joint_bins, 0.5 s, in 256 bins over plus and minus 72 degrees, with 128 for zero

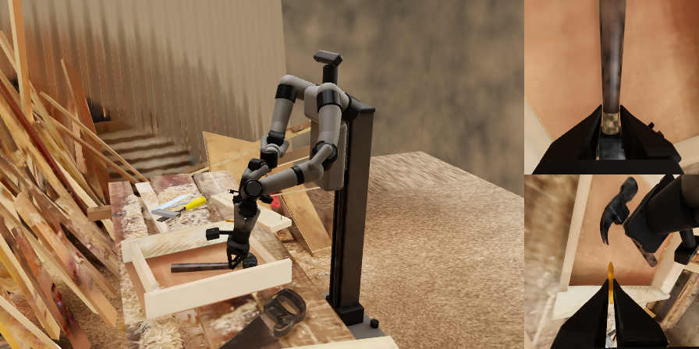R joints -18 -26 -60 -73 -80 38 -75, 458 280 126, 34 27 -90, 82 39 43, 6. L joints -30 38 -18 -67 11 57 -39, 525 397 27, 26 -9 -96, -30 -95 1, 28. Camera 927 1757 852, -33 -88 -34, -94 35 0

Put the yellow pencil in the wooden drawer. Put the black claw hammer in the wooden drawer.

138 123 134 152 128 118 151 0 128 127 128 129 128 128 128 0
